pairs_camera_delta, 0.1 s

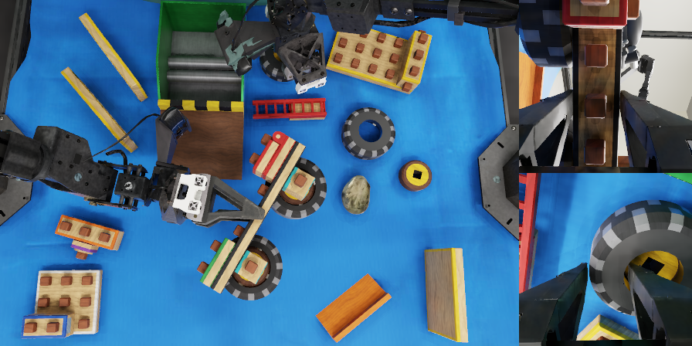R 55 -185 703, -2 22 98, -34 -92 20, 25. L -11 52 545, 98 18 2, 6 -20 -98, 31. Camera 681, 2 -21 -98

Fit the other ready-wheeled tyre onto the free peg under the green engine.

R: position x=+3 y=-5 z=-14 rotation rx=-0.1 ry=+0.2 rz=+0.5 grip=-13 | L: position x=+2 y=-1 z=-14 rotation rx=-0.5 ry=+2.5 rz=-0.1 grip=-13
